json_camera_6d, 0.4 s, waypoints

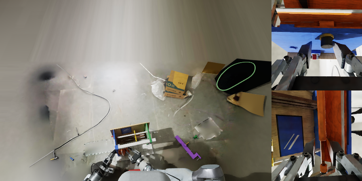R -65 420 1366, -68 -46 57, -71 62 -34, 24. L -155 449 1391, 56 -72 41, 4 52 85, 39. Camera 1564, -2 -50 -87
{"right": {"position": [-0.065, 0.420, 1.366], "rotation": [0.200, 0.636, 0.745, -0.706, 0.621, -0.341], "gripper": 0.024}, "left": {"position": [-0.155, 0.449, 1.391], "rotation": [0.828, 0.461, -0.319, 0.042, 0.517, 0.855], "gripper": 0.039}}

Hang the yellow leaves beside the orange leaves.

{"right": {"position": [-0.047, 0.432, 1.350], "rotation": [0.197, 0.636, 0.746, -0.701, 0.623, -0.346], "gripper": 0.025}, "left": {"position": [-0.169, 0.470, 1.381], "rotation": [0.828, 0.460, -0.320, 0.037, 0.526, 0.850], "gripper": 0.040}}
